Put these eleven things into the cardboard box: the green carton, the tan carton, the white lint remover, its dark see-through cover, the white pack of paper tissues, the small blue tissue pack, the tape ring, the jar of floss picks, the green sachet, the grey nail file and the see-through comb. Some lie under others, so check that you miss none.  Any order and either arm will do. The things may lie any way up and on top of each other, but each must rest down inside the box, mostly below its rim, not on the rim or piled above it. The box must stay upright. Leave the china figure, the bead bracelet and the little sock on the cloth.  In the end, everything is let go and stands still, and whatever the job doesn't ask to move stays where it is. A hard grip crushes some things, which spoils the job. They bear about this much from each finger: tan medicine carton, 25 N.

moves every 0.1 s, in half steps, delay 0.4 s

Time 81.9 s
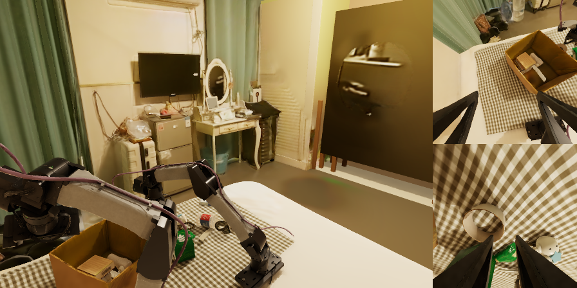C518 R438677494501600499511501599034 L393602386460576551587514548089

R497496500
R499496501
R499496501
R499496501
R497496500
R499496501
R499496501
R499504501
R497512500
R497524500
R496528501
R494530503
R492520506
R489516506
R490516504
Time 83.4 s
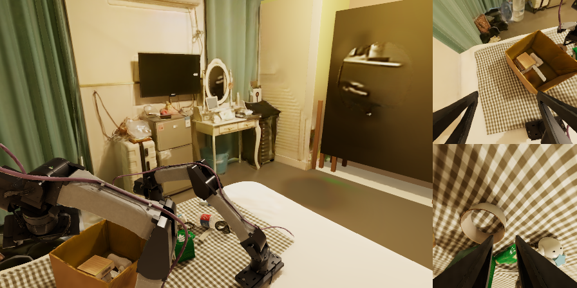C518 R439679494502600499511501599034 L393602386460576551587514548089

R494522503
R497526503
R497526503
R494524503
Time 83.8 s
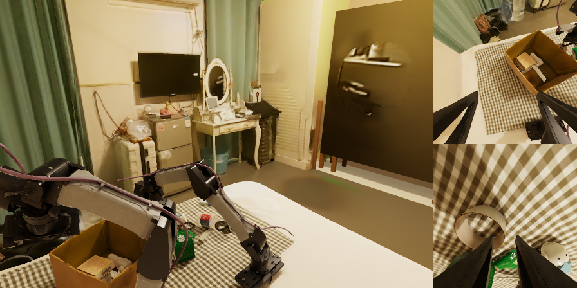C518 R438682494501600499511501599034 L393602386460576551587514548089

R496520501
R496516501
R499516501
R499514501
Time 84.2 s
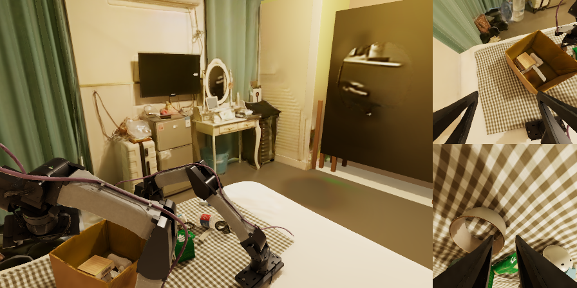C518 R438684494501600499511501599034 L393602386460576551587514548089

R500514500
R500514500
R500514500
R501514501
